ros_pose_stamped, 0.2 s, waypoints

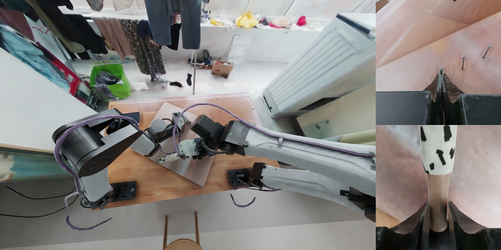R 138 -89 55, -5 38 -92, 98 19 3, 22. L 292 -53 31, 47 -87 -13, -88 -47 -4, 1. Camera 60 5 565, 38 -8 -92, -10 -99 5
right_pose: {position: {x: 0.1385, y: -0.0895, z: 0.0554}, orientation: {x: -0.621, y: -0.759, z: -0.135, w: 0.143}}
right_gripper: {position: 0.0217}
left_pose: {position: {x: 0.2922, y: -0.0531, z: 0.0310}, orientation: {x: 0.638, y: -0.400, z: 0.572, w: 0.327}}
left_gripper: {position: 0.0009}

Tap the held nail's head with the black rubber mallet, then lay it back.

right_pose: {position: {x: 0.1351, y: -0.0931, z: 0.0402}, orientation: {x: -0.624, y: -0.759, z: -0.121, w: 0.144}}
right_gripper: {position: 0.0000}
left_pose: {position: {x: 0.2921, y: -0.0531, z: 0.0309}, orientation: {x: 0.638, y: -0.400, z: 0.572, w: 0.327}}
left_gripper: {position: 0.0000}
